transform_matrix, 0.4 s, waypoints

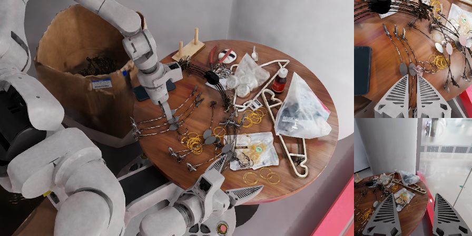R 369 -265 212, 93 -1 -36, 0 -100 2, 119. L 426 114 65, 14 -16 -98, -30 -95 12, 21. Camera -78 -486 1104, 40 44 -80, 73 -68 0
right matrix: 0.356 0.001 0.935 0.369 0.024 -1.000 -0.008 -0.265 0.934 0.025 -0.356 0.212; gripper: 0.119
left matrix: 0.944 -0.302 0.136 0.426 -0.279 -0.946 -0.162 0.114 0.178 0.115 -0.977 0.065; gripper: 0.021

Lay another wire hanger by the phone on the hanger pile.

left matrix: 0.938 -0.321 0.132 0.423 -0.301 -0.941 -0.153 0.143 0.173 0.104 -0.979 0.054; gripper: 0.022
